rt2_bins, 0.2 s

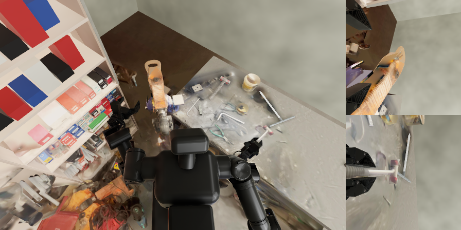R 239 -512 64, 60 -71 -36, -76 -65 0, 20. L 480 322 220, 92 -29 -28, -30 -96 1, 103. Camera -158 48 1218, 46 1 -89, 0 -100 -1

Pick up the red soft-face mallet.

0 125 119 128 128 127 128 255 128 128 128 128 128 128 0
